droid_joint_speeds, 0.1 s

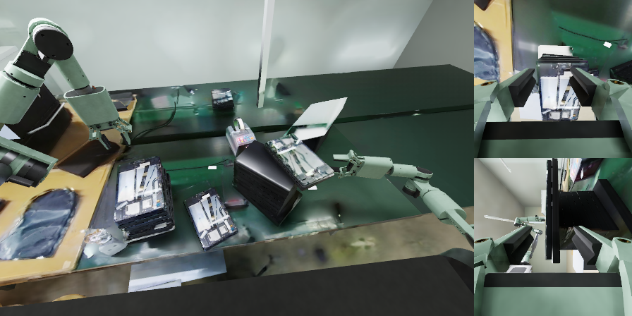R joints 106 -56 -82 -37 129 100 -21, 549 -421 234, 23 97 0, 0 0 -100, 58. L joints 19 67 -59 -82 -64 125 -69, 629 362 350, 0 0 -100, 25 -97 0, 51. Torso joints 669. Base. Head -6 48. Camera 105 -4 810, 66 -7 -75, -10 -99 0

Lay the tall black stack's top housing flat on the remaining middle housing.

[0.00, -0.06, 0.00, -0.11, -0.02, -0.10, 0.02, 0.21, 0.00, 0.00, 0.00, 0.00, 0.00, 0.00, 0.00, 0.33, 0.000, 0.000, 0.000, 0.00, 0.00, 0.00]
